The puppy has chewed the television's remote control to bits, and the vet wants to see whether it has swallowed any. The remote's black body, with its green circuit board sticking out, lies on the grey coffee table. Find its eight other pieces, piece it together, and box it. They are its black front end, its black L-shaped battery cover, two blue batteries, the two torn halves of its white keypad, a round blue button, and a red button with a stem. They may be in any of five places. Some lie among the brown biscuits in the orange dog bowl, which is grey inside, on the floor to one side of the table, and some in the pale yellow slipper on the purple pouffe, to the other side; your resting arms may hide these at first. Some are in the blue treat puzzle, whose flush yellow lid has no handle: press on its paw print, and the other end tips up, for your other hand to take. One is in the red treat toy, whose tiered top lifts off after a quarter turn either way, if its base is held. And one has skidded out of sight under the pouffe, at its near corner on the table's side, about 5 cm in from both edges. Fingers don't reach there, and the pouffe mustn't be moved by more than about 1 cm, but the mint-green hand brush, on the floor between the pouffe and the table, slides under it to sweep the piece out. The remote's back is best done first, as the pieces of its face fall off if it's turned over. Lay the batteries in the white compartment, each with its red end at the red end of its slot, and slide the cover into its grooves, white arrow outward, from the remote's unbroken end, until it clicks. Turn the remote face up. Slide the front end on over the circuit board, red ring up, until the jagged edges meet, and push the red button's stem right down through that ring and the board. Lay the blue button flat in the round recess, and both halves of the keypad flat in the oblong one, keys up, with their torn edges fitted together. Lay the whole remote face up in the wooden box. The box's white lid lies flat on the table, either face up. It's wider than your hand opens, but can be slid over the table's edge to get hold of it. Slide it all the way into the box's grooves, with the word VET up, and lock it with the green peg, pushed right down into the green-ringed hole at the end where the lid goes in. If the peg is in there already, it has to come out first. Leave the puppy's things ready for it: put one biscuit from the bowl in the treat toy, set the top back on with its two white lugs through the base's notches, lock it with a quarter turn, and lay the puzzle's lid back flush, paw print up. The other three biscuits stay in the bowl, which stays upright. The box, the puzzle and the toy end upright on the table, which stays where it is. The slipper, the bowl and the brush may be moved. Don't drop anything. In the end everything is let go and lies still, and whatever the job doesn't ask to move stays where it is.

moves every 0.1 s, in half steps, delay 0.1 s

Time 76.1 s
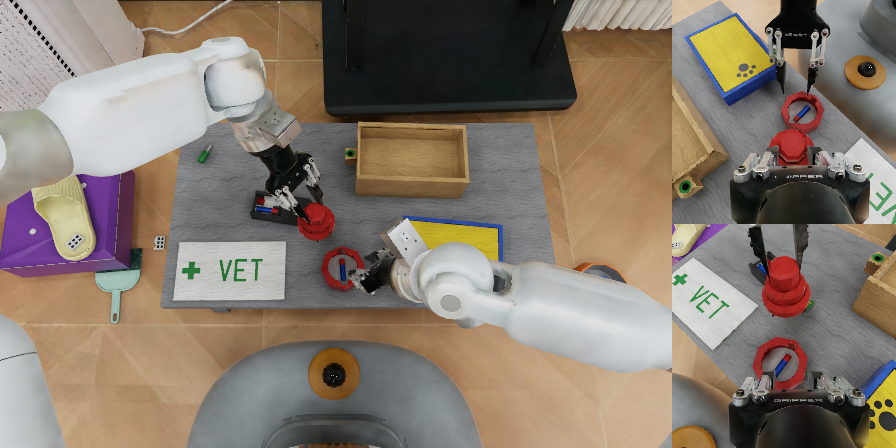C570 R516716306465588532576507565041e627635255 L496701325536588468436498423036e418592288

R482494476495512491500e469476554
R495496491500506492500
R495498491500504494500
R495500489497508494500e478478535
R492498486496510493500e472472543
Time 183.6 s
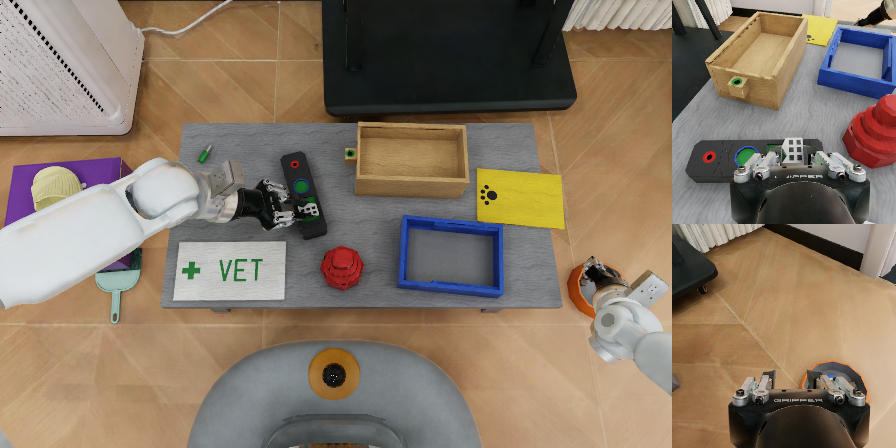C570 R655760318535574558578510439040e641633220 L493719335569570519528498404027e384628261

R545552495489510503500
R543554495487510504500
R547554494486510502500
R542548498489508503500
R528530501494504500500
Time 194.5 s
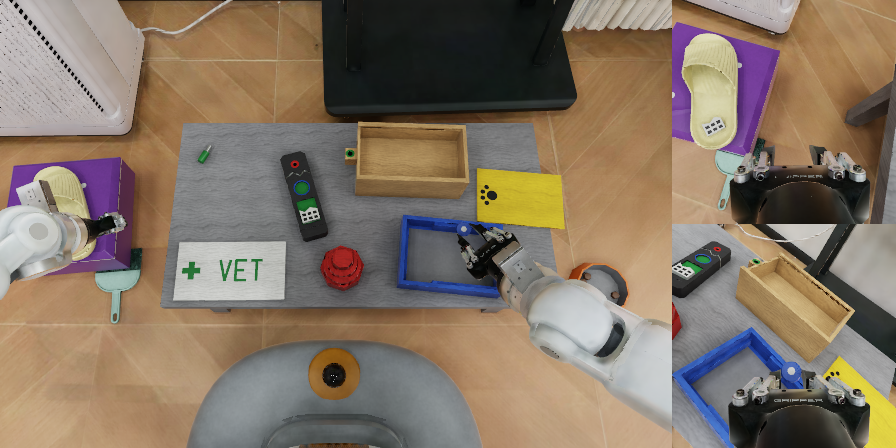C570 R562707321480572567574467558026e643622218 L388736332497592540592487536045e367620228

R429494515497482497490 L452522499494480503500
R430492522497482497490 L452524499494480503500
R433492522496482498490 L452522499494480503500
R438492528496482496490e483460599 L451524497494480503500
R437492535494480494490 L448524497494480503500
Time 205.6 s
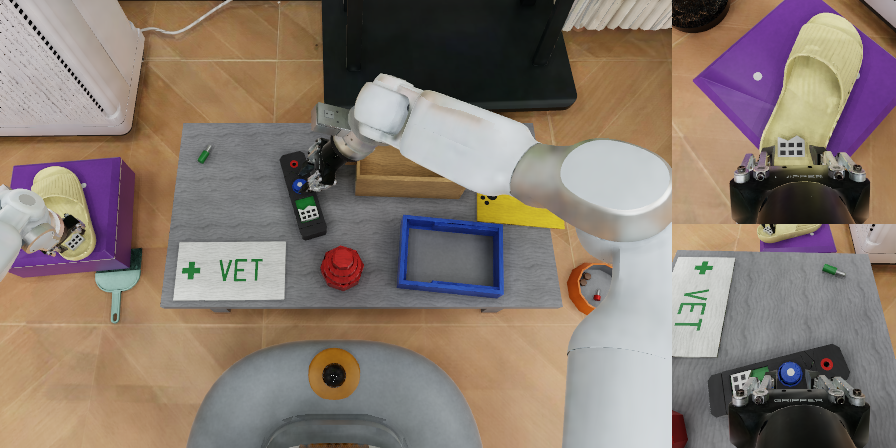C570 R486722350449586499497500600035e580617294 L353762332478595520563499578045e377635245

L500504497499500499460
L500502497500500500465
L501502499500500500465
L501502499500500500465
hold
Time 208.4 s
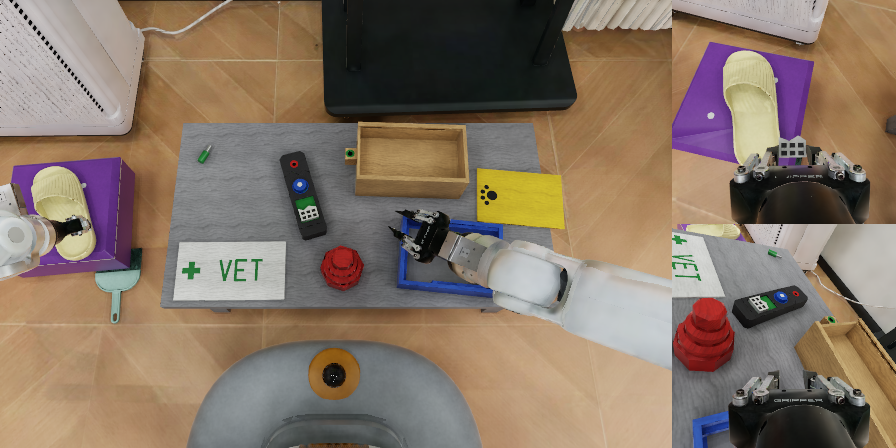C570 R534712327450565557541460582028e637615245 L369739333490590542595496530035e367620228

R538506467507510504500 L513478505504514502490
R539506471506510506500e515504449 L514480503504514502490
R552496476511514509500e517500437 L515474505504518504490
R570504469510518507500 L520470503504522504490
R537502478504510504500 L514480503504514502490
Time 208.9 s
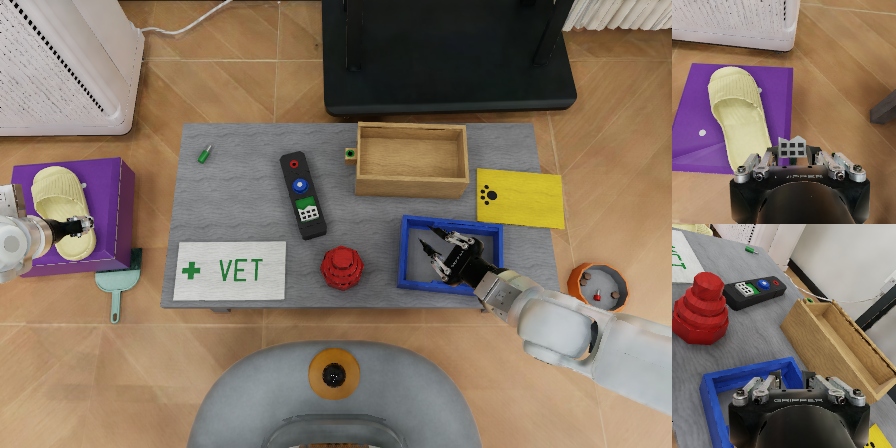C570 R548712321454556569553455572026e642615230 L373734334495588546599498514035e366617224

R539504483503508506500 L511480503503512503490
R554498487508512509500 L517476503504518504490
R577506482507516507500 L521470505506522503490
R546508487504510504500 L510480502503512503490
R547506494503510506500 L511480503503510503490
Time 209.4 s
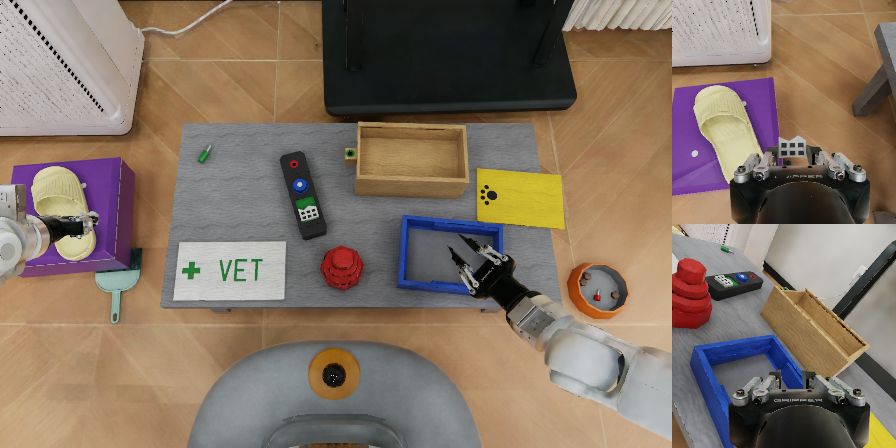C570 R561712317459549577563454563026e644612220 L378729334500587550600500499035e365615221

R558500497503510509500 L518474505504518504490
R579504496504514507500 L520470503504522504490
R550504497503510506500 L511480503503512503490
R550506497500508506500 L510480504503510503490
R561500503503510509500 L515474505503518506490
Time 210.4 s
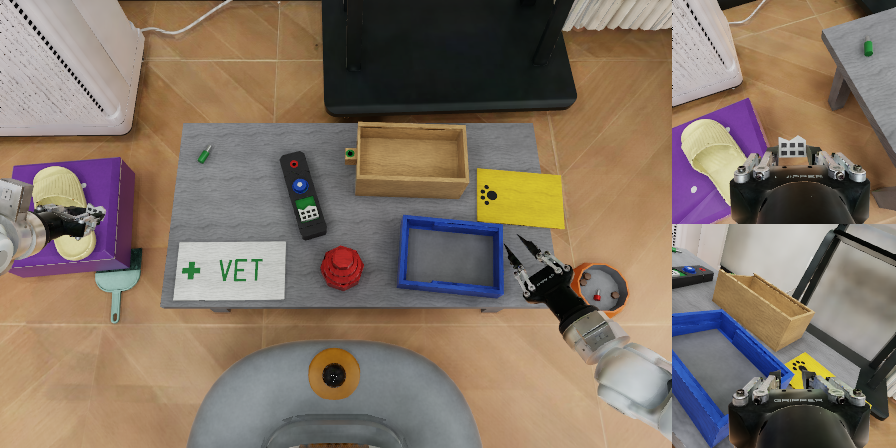C570 R589711318467539586578460548026e645608211 L386720334509585552595508471035e364612217

R552506500500508506500 L514476506504514504490
R550510500500508506500 L515476507504514504490
R562516499500514508500 L521474505504520507490
R571522496497516508500 L524470508506522506490
R564530494494514508500 L527472508506522506490
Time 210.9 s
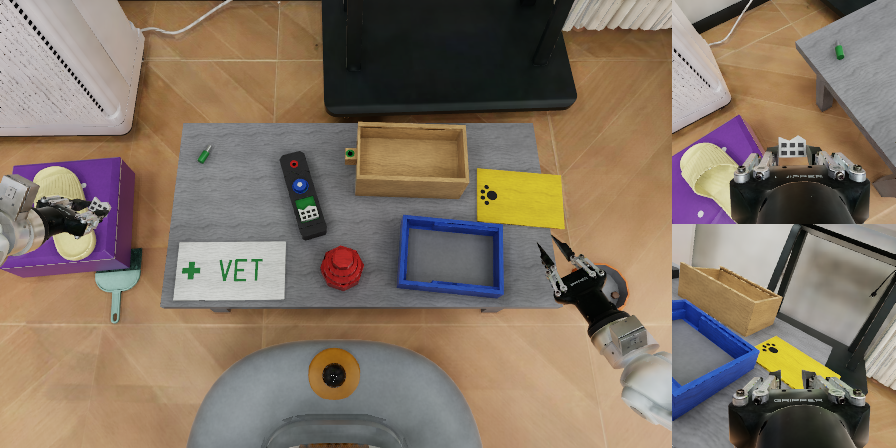C570 R605714318474536590586466539026e645608210 L391715335513584552588514455035e364611216

R564534494494516508500 L525472509504522507490
R558536494496514507500 L527474508503520506490
R553544491493514507500 L528476509504520504490
R551552490490516507500 L531480509504522507490
R548552487488516508500 L532480511504522507490
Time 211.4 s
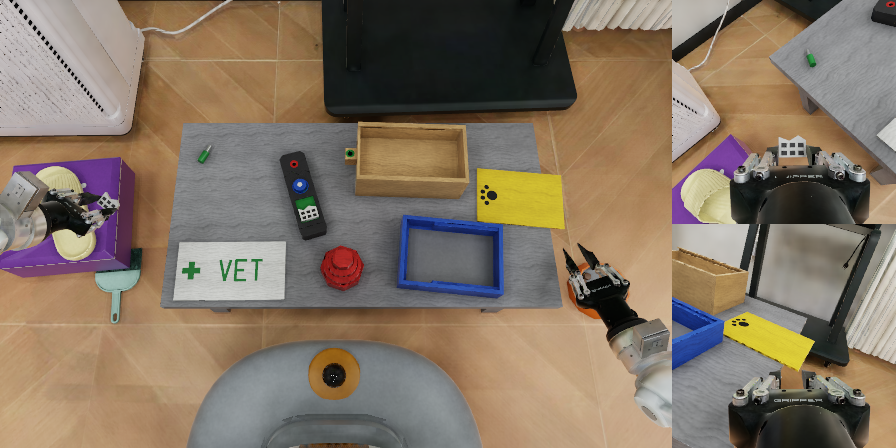C570 R621722317484540590593474527026e645610213 L397710335518584550577519439035e364611216

R546556487487516507500e498522510 L534482509504520504490
R543560487487516504500e498524510 L531484509504520504490
R538560488487516507500 L530486508503518506490
R526542489491510505500 L522488509501512504490
R521532493494508503500 L520490509503510503490
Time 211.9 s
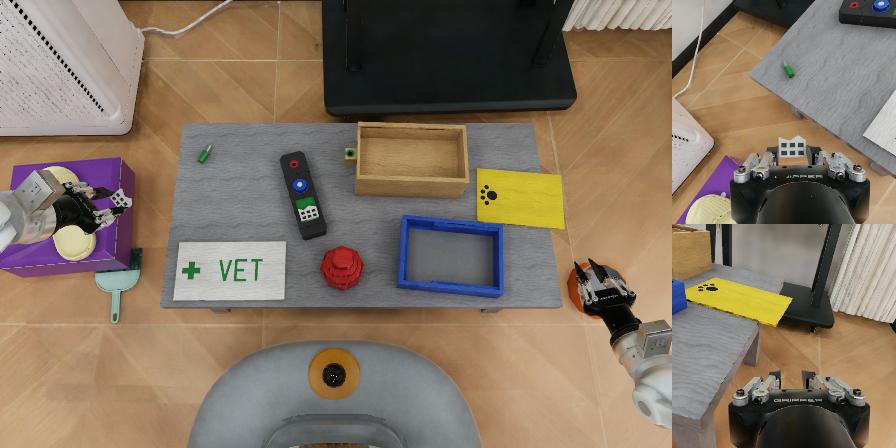C570 R632736314494549587597482516026e644615217 L404708335522585548564524427035e364611218

R520532495493510504500 L517492509503510503490
R517532495493508504500 L518492508503510503490
R514526495494506503500 L517492506501508501490
R513522493496504501500 L513494505501508501490
R509518495496504501500 L510494507501506501490
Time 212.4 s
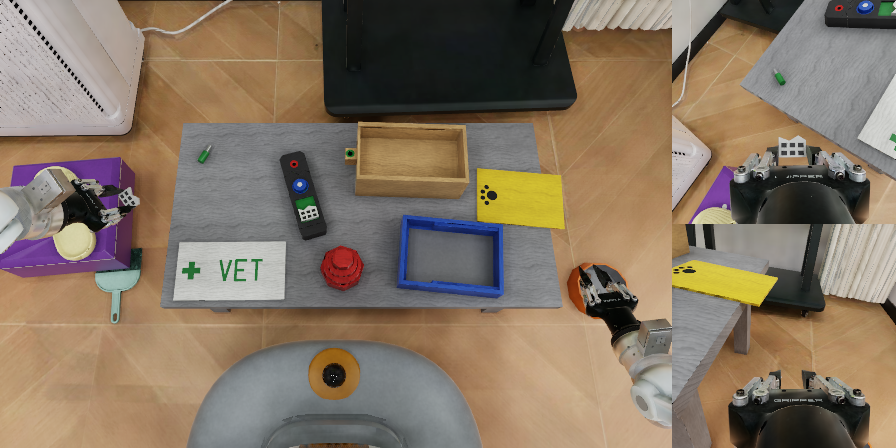C570 R638742313499553585598485510026e644617219 L408708336524585546558526423035e365612220

R507516496 L508494506501504501490
R506514497497504503500 L506494506501504501490
R507514496e499510493 L507496504501504501490
R506514497496502501500e499510493 L508496506501504501490
R503510497 L507496504
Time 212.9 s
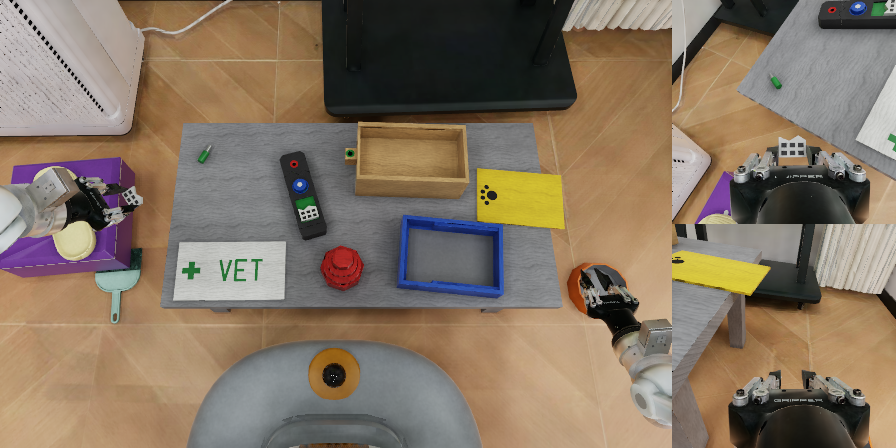C570 R640746312501555583599487508026e644619219 L410707336525585546555526421035e365612220

L504496504
L501496504
L501496504
L501496504
hold
R518526496496508504500 L514498503501510504490
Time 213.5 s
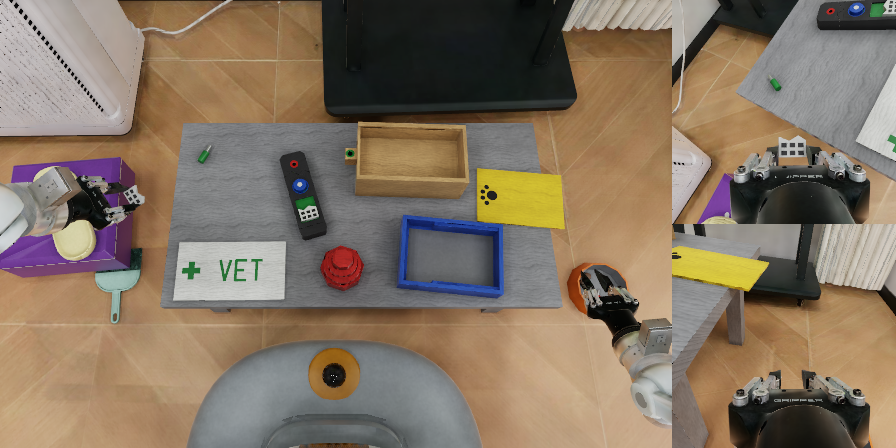C570 R640747312501556583599487507026e644620219 L410707336525585546554527420035e365612221

R536550491490516507500 L527498502501518507490
R543560487487516504500 L538498502500520506490
R528538492491510503500 L525498501498514504490
R530538491491510503500 L524498502498514504490
R540550490489514505500 L528500504500518506490
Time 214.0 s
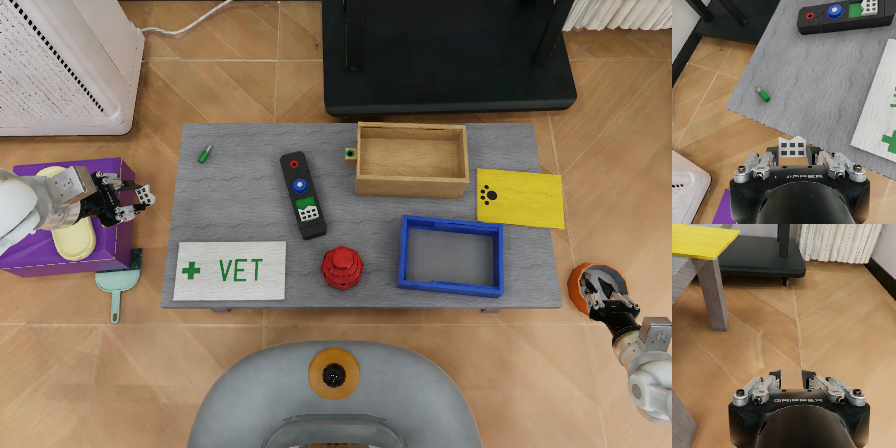C570 R648757310508563578600492497026e642625222 L416707337527587542542529414035e365613225

R544560488487516507500 L535500505500520506490
R533538494491510503500e494526500 L521500502500512503490
R531538492491510503500e493528498 L521498502500512503490
R540550490489516505500 L525500501498516507490
R544558488487516504500 L535498505498520507490
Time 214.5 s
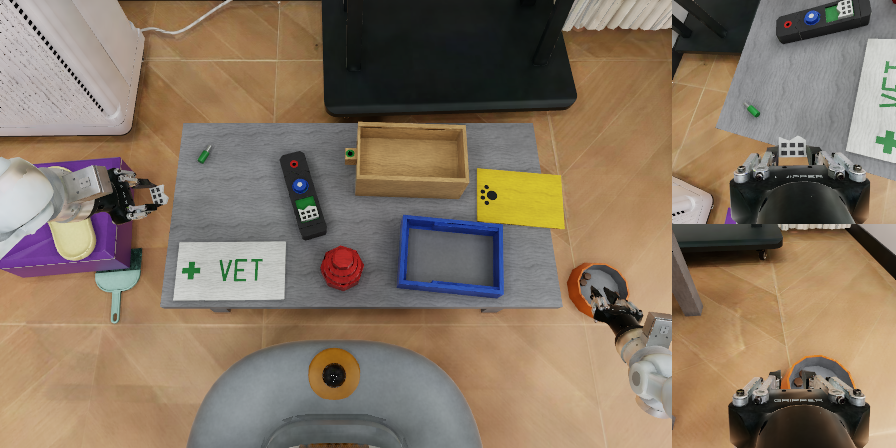C570 R657769307513570570599496485026e640631224 L423707337528588538527530409035e366613229

R530536494493510501500 L524498505500514503490
R533538491491510503500 L520500503498514504490
R538552488489514505500 L524502502498516507490
R547556488489518505500 L535498505500520506490
R534536492491512503500 L521500502498514504490
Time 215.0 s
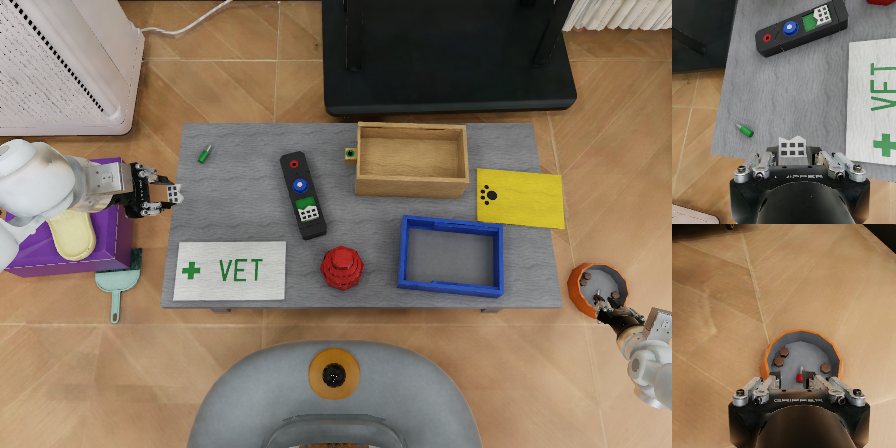C570 R665782304518578561596499473026e637639228 L430707337529590532511530405035e368614236

R518512499 L528500504497518506490
R507502502 L540500504497526508490
L549498505497528508490
L544500505496526507490
L544504505496528507490e524512546
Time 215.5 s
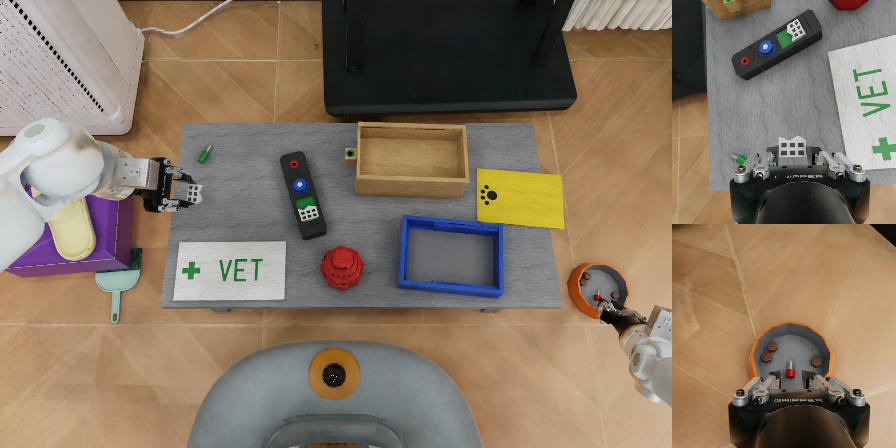C570 R669785304520579558595498470026e635643229 L440707337529593523489527404035e372614245

L542504507496528507490e526514547
L549506505494528506490
L551506507494530506490
L549508508494532506490
L549510508494532506490
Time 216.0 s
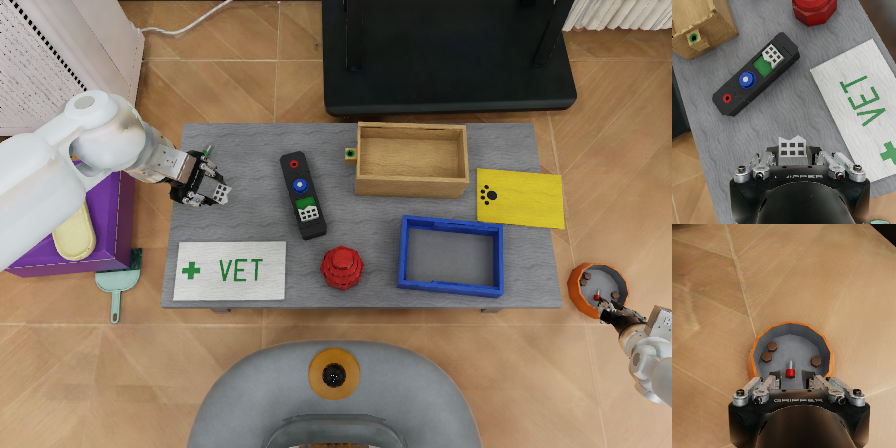C570 R669785304520579558595498470026e635643229 L452709338529595510462521410035e380616259

L551514507493534507490
L554514507493534507490
L555516508493534507490
L555516508491536505490
L552516508491534505490
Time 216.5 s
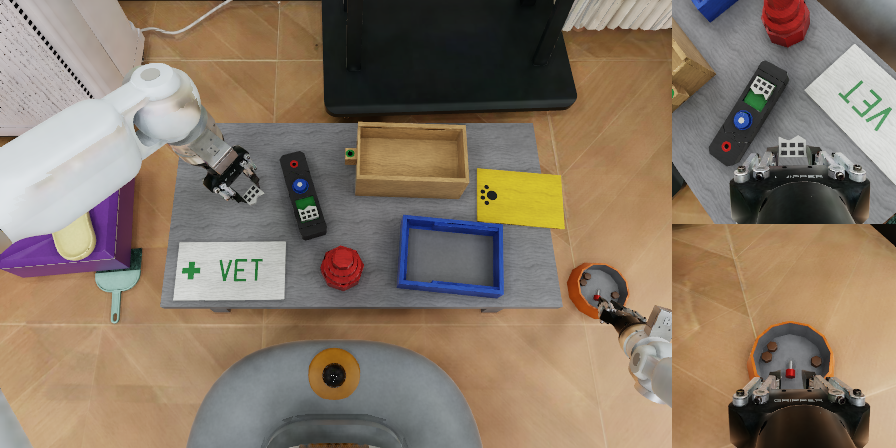C570 R669785304520579558595498470026e635643229 L466712338524597495433513426035e394617274

L548516510491532505490
L548516507491532505490
L548518507490530504490
L528512504494516503490e550482530
L523512503496514501490e546476525
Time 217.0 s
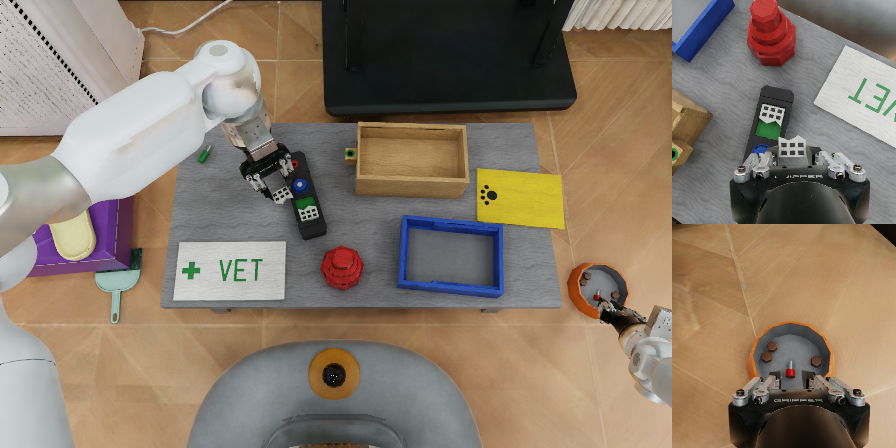C570 R669785304520579558595498470026e635643229 L479716339517597481414505448035e412618286

L518510508496520504490
L530510505496518504490
L517508503497508503490
L511508500496508501490e531486512
L511508500496510501490e534482512
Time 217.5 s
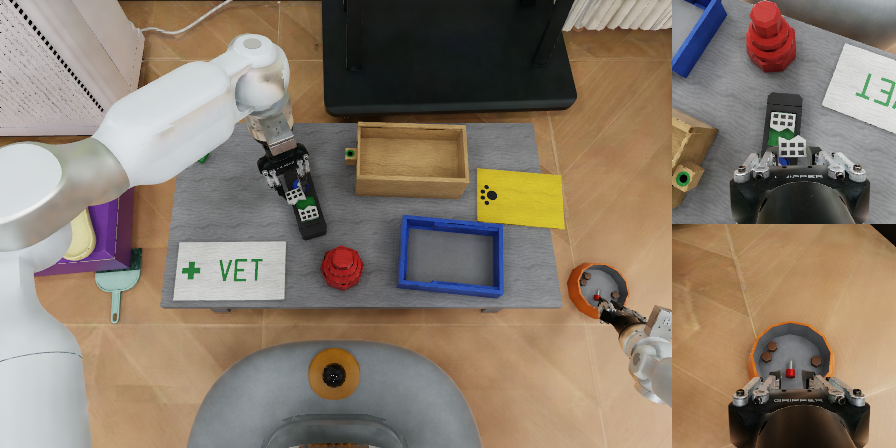C570 R669785304520579558595498470026e635643229 L485718340512596476408502460035e422616291

L511504506500510503490
L511504506499508501490
L514506503499508501490
L514508500497506500490
L510508499497506500490e528490506
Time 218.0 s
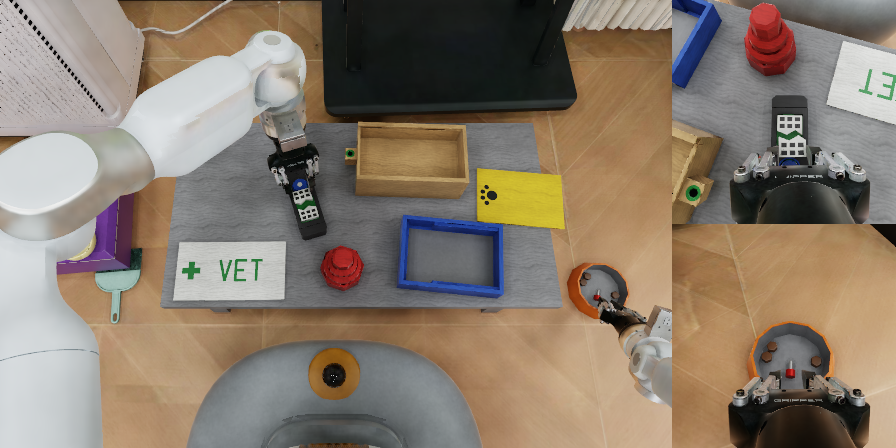C570 R669785304520579558595498470026e635643229 L488718341508596473405500469035e430614293

L506504500e520488506
L498500504
hold
hold
hold
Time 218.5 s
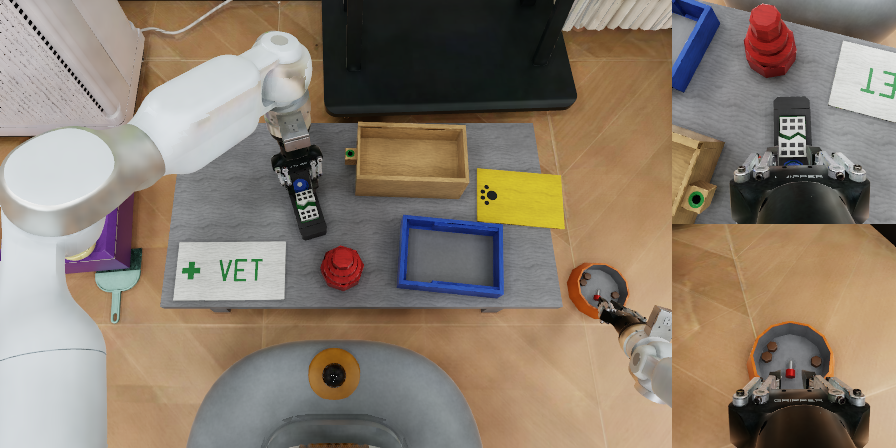C570 R669785304520579558595498470026e635643229 L489719341508596472404499471035e433614294

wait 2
L500506500
L499512499
L497518497497500500490
L497518497
L497512500
L499506499
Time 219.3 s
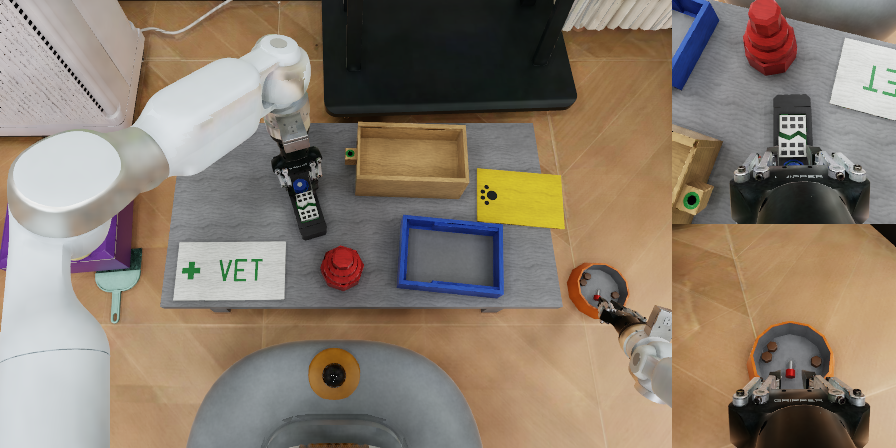C570 R669785304520579558595498470026e635643229 L489722341508595472405500470035e434615294

Le507494502
L500502494e504492502
L500502492
L503502489
L500502489
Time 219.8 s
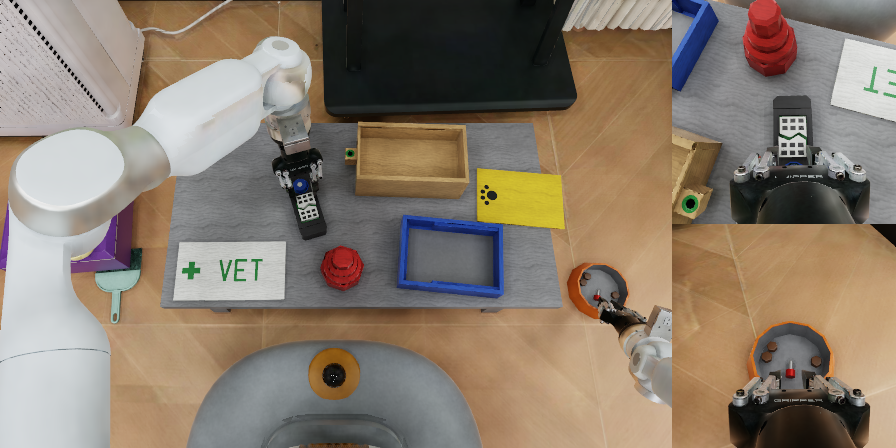C570 R669785304520579558595498470026e635643229 L490722340508595471405499470035e434614294

L499502493
L497500497
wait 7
L499500499
L499500499
hold
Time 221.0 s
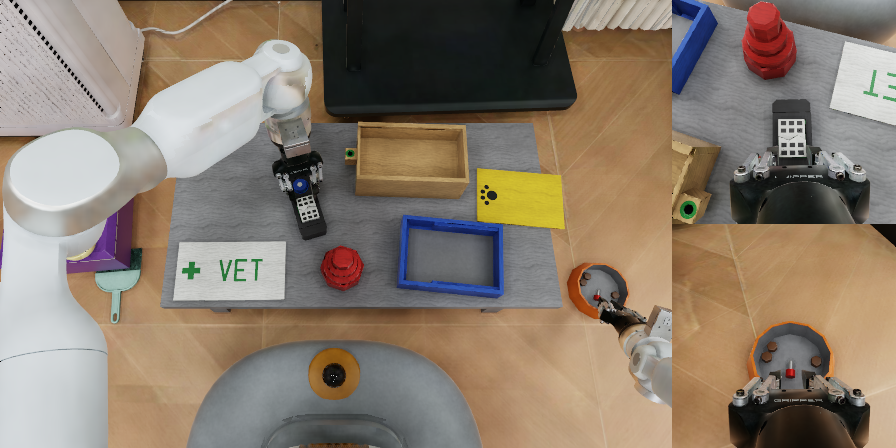C570 R669785304520579558595498470026e635643229 L489722339508595471405499470035e433614294

hold
L500504500
L500506500
L500504500
L501504499
L501504499
L501504499
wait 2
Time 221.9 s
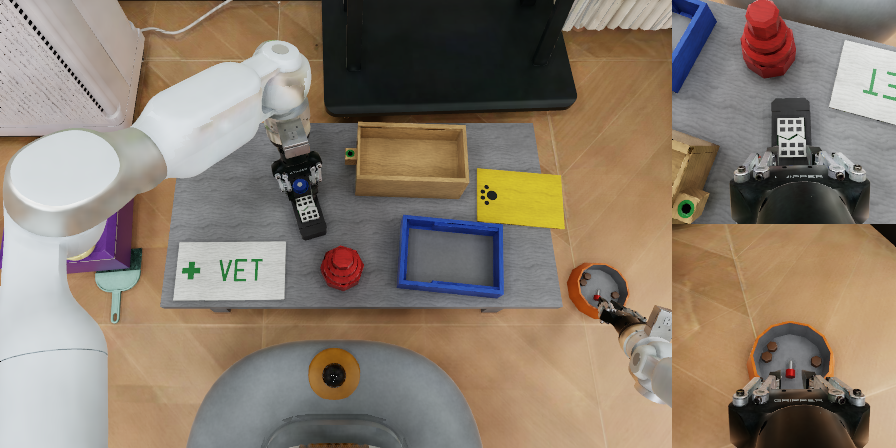C570 R669785304520579558595498470026e635643229 L489723339508595471405499470035e433614294

hold
hold
L503500500
L504498499499498501490
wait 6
R501518504 L500500500500500500514
R503534509 L500500500500500500509
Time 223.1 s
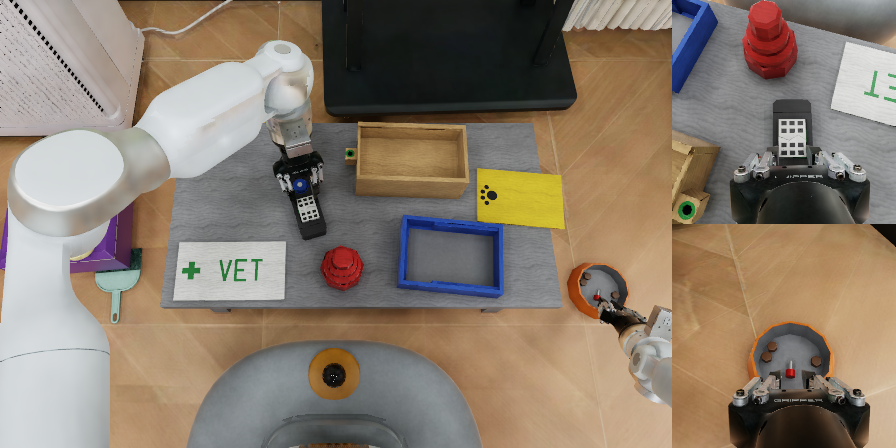C570 R669786304520579558595498470026e635644229 L490723339508595471405498470035e434614294

R501530504 L500500500500500500508
R507524502
R510522502
R506522503
R506516503
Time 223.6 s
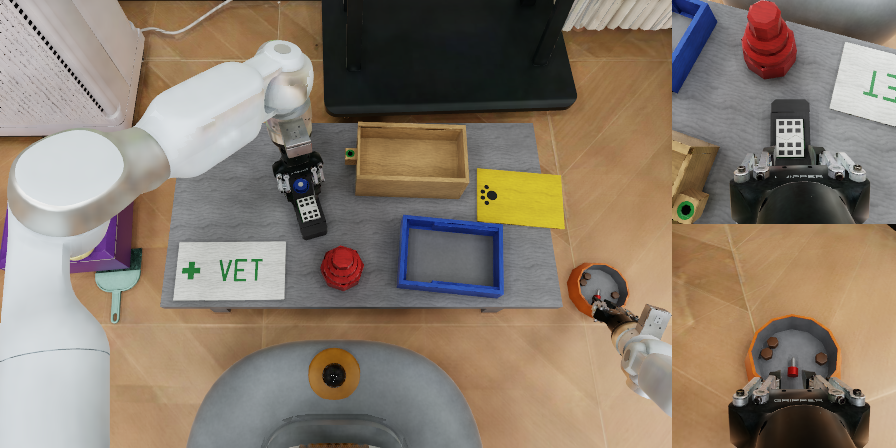C570 R669793306519579558595499470026e630652232 L489723339507595471405498470043e434614294

R506512503
R504514502
R504514502
R504514502
R504510502
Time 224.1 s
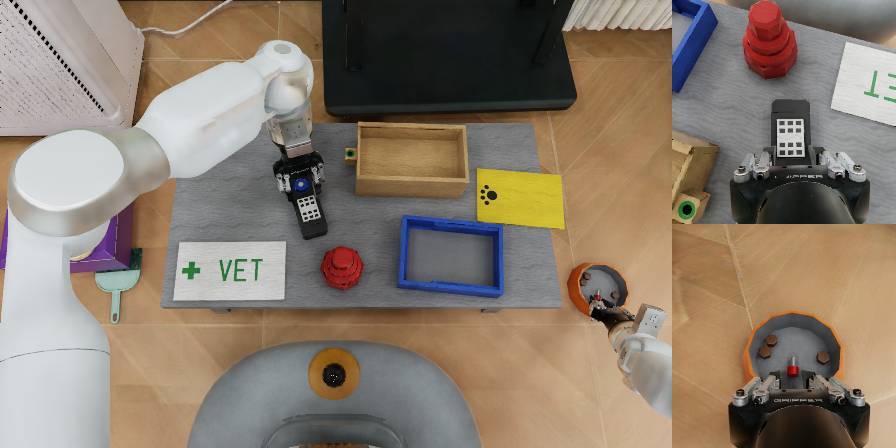C570 R670796307519579558595499470026e626656233 L490723339508595471405498469043e434614294

R504504499500500500474
R503502497500500500474 Le504492502
R503500497500500500484 Le504492502
R499500499500500500487
R499500499500500500487
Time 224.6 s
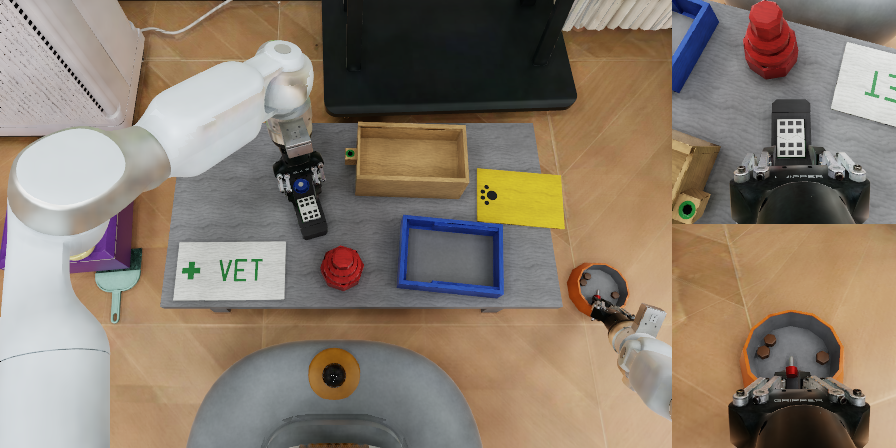C570 R670797307519579558595499470014e625658234 L490723339508595471405499469043e434613294

R499500499500500500487
hold
hold
hold
hold
R500462500 L497474506
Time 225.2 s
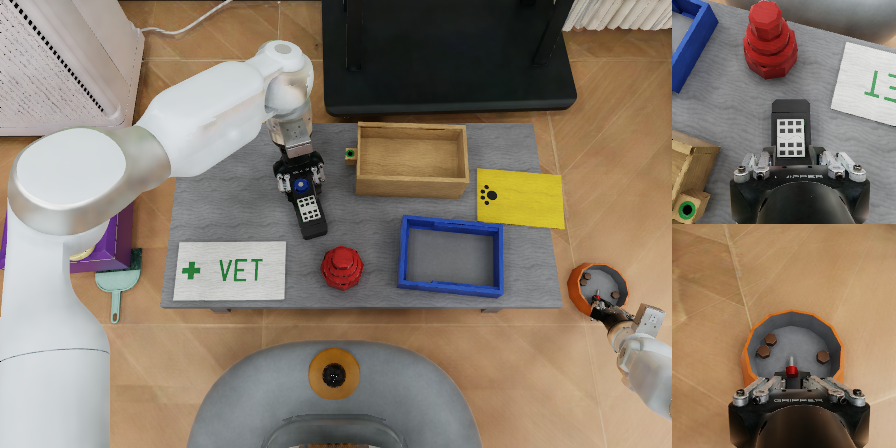C570 R670797307519579558595499470014e626656233 L490723339508595471405498469043e434613294

R497424500501498499490 L496448510
R484410512507492490490 L494450520500490494500
R460426516509486483490 L492470524500480492500
R449450513507486487490 L487486521499480496500
R457446513509486486490 L491490522499478493508
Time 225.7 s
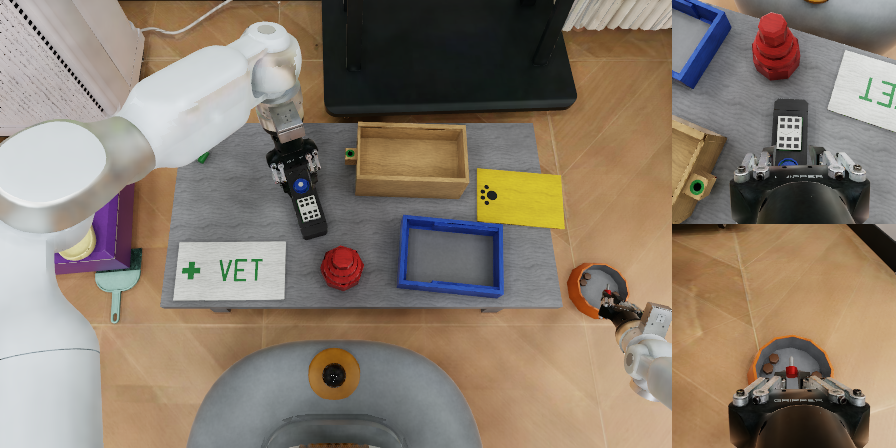C570 R667781308523575562596490476014e636641229 L488715341512595471407500463043e431610294

R463438513509484480490 L491494525497474491508
R462446512509486483490 L487498524499474493506
R460446513510486485490e512474478 L488498522499476493506
R460440513510484482490e512474475 L491498520497476491505
R469444511509486483490 L490500518499478493500
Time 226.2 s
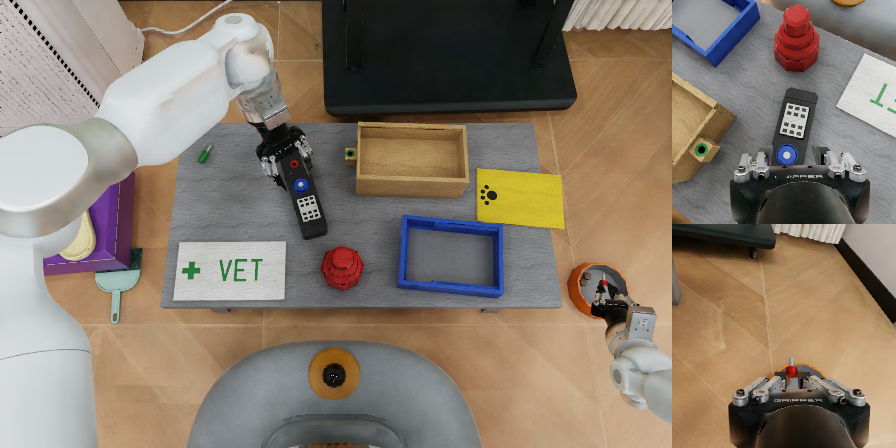C570 R659766311526565571596475488014e640633226 L486714346524593472417505445053e427611293

R464446509509486483490 L491500520499478493505
R463438513509486480490 L491498520497476491500
R464444512509486483490 L490498521499478493500
R464444512509486483490 L487498521499476493500e480498494
R466440510509486480490 L492498521499474490500
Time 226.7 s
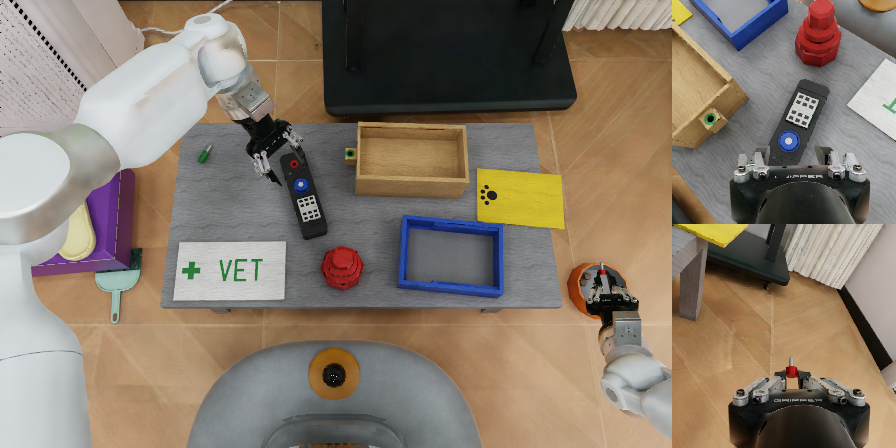C570 R651752313527554580591459497014e642626222 L484714350534591476429509430059e423613291

R466444510508486482490 L483500519499478493500
R466444510508486482490 L487498518499478493500
R466440510508486479490 L491498520497474491500
R469446511508488482490 L490498518497476491500
R467444512509488480490 L491500517499478493500
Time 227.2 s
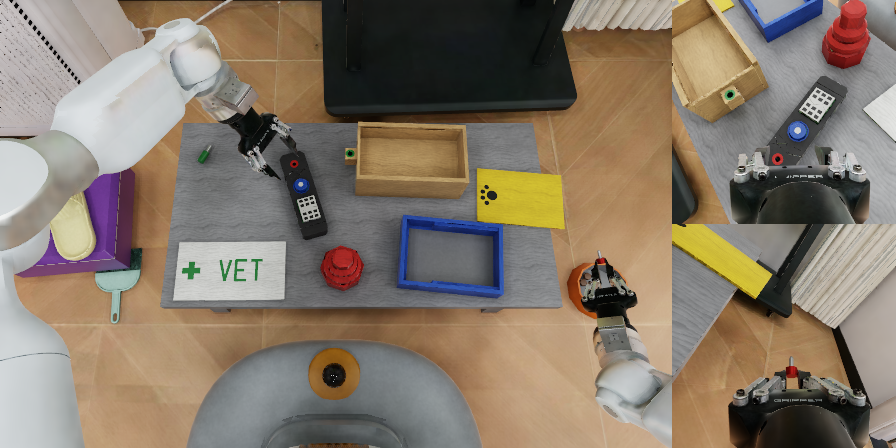C570 R642737316525543587582442505014e643621220 L482714355545588483446511417059e417614289

R466438510509488478490 L491498517499478493500
R467444509508488482490 L493498513499480493500
R467444512506488480490 L493498510499480493500
R467438512508488476490 L493498507497480491500
R467442512508490482490 L494498506496482493500
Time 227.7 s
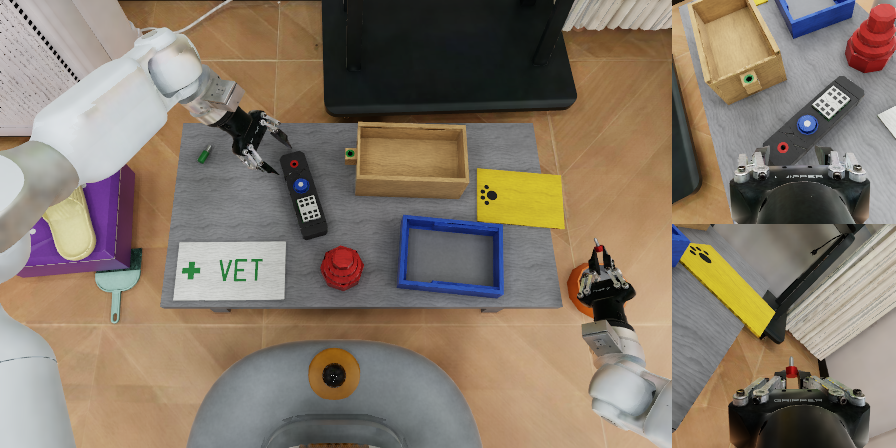C570 R634722318523532592568427509014e644617217 L479714358552585491463513408059e412615286

R469442511506490480490 L493498504497480494500
R466436513508488476490 L493498504499478493500
R469438513509488480490 L490498501499480493500
R467440515509490480490 L492498497497478491500
R468436516508490476490 L493496496497476491500
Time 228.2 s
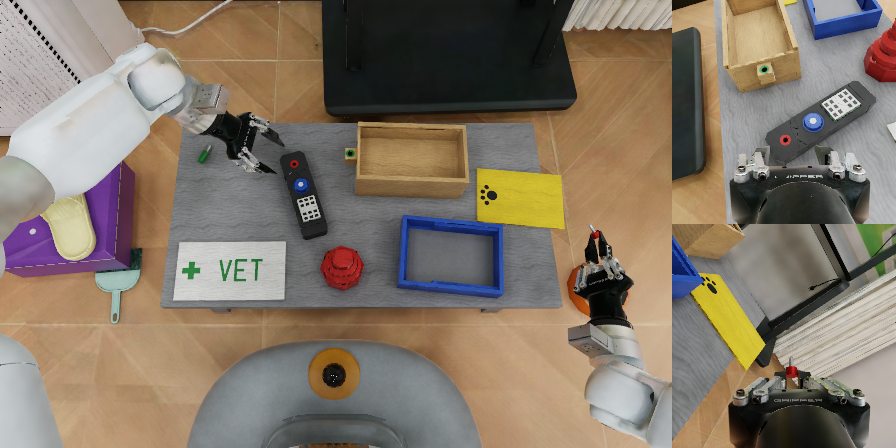C570 R626708320518522596551415510014e645613214 L477715360557582499481513403059e404616282

R464440518508488479490 L489498494497478491500
R466442522508488476490 L492496491499476490500
R460444527508488473490 L489498488499472490500
R464452526508490479490 L492498486497478491500
R464460532508488479490 L492498483497478491500
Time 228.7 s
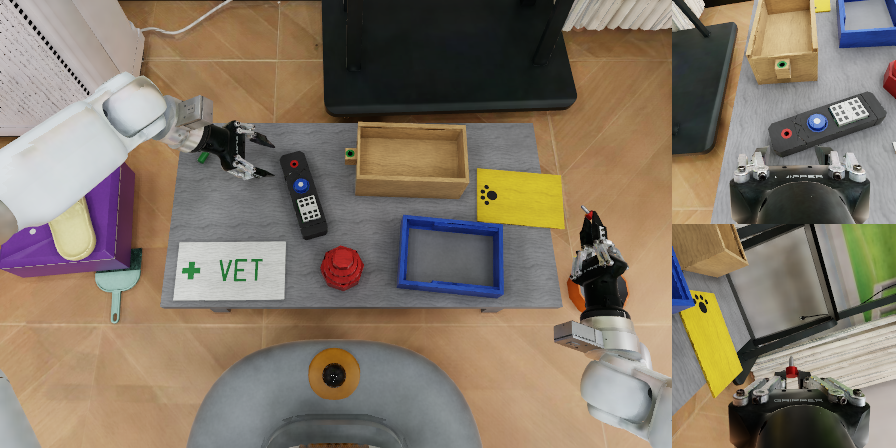C570 R616694325512513598530405509014e645611213 L474715358562578512504512401059e394617274

R458460540506486475490 L489496483496472490500
R464466537506490480490 L488498481496478493500
R464474543506492480490 L492498483497480491500
R456480553505490476490 L492494483499474490500e463516452
R462480550506490480490 L486500480497476491500e466516455
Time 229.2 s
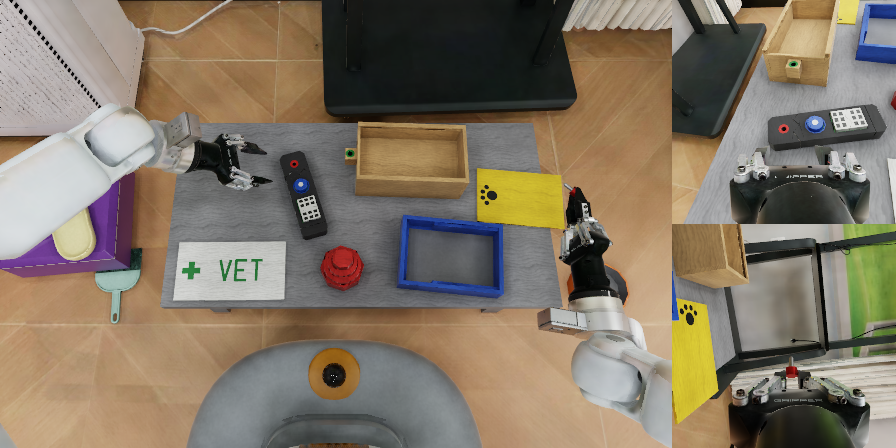C570 R606687334504508600509401507014e645613215 L471714355563574524526509404059e386618266

R466486552506490480490e497532514 L495496480497480491500
R463494557503490477490e494540520 L492496486499480493500
R465498559503492477490 L490496484499480493500
R463498560503492477490 L489498483497478491500
R462494564505492476490 L491496481497478491500
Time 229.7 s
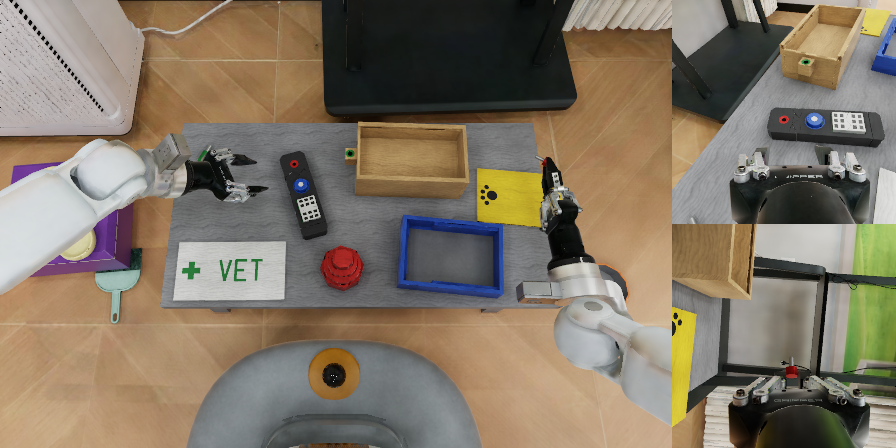C570 R596686347495505600489401504014e643621221 L468714351562570535545505411059e379620256

R460492566506490478490 L488498481497478494500
R478494540505494487490 L495498489499488496500
R476496539502496484490 L496498487499488496500
R462500547502492476490 L489496488499478493500
R458494551505490479490 L489498483497478491500
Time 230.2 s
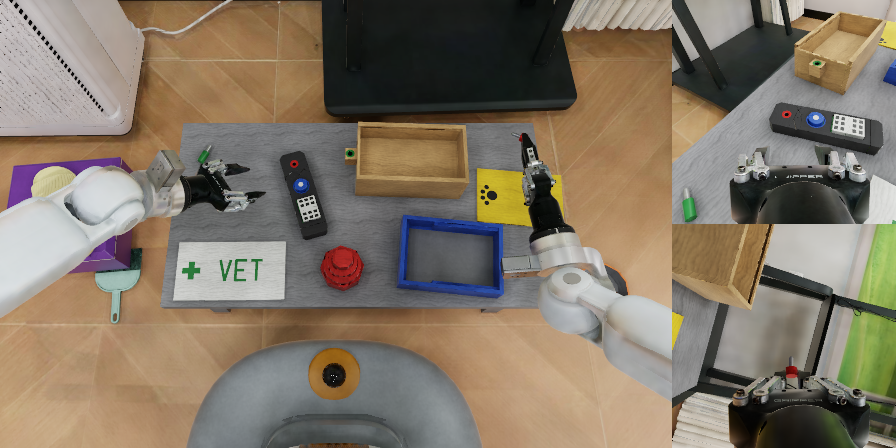C570 R586686359488504599471404501014e641627229 L466714348559567544559501419059e375621249

R455496543505490476490e487524527 L495498489499490496500
R444498537504488469490e487524527 L499496499
R463498525502492482490 L498494504
R459496512502490479490 L497494503
R442498503502486470490 L497494503
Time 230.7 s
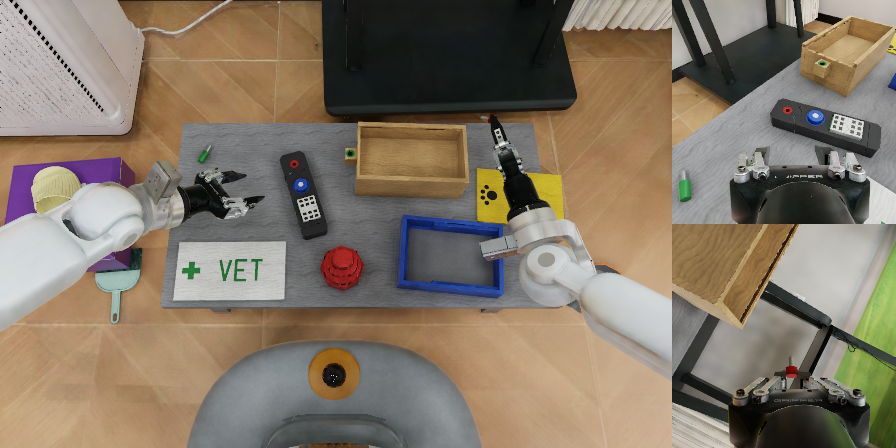C570 R574686367479505598451413495014e638631236 L465715346558566547564498424059e373621246

R453494500502490482490 L497498503
R454494489500492483490e497510497
R444498476501488475490e500510492
R444498473500488480490
R448500469499490482490
